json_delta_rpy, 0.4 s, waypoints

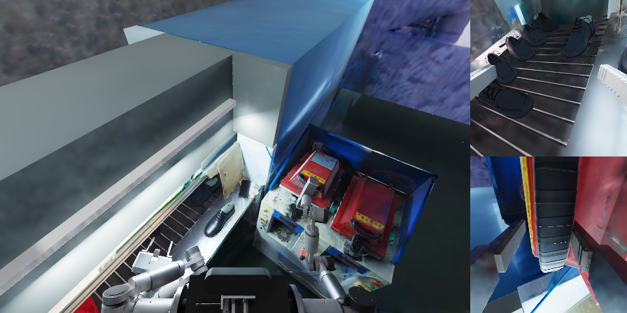R 600 -407 346, 82 -37 -44, -36 28 -89, 38. L 331 401 174, 94 -1 -35, -12 -95 -29, 92. Camera -52 8 1267, 68 0 -73, 0 -100 0

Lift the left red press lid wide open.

{"right": {"rotation": {"roll": -0.9, "pitch": -1.4, "yaw": 0.1}, "grip": 0.50}}
